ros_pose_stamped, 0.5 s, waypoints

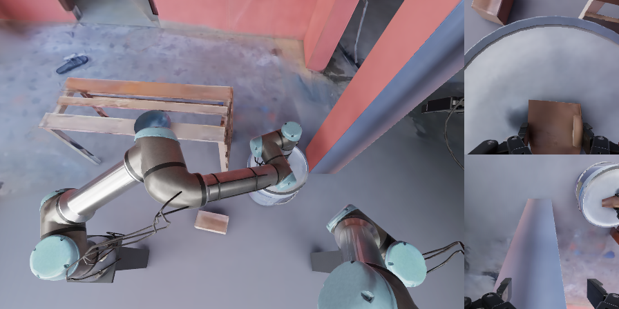R 377 -565 871, 50 -3 -87, 1 100 -2, 88. L 435 -223 355, 0 0 -100, 99 17 0, 62. Camera 2 -10 1339, 44 1 -90, 2 -100 0
right_pose: {position: {x: 0.3765, y: -0.5651, z: 0.8713}, orientation: {x: 0.002, y: 0.966, z: -0.012, w: 0.258}}
right_gripper: {position: 0.0876}
left_pose: {position: {x: 0.4353, y: -0.2230, z: 0.3550}, orientation: {x: -0.645, y: -0.764, z: 0.000, w: 0.002}}
left_gripper: {position: 0.0620}

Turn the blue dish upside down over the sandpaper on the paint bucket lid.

left_pose: {position: {x: 0.4364, y: -0.2212, z: 0.3521}, orientation: {x: -0.645, y: -0.764, z: 0.000, w: 0.002}}
left_gripper: {position: 0.0788}
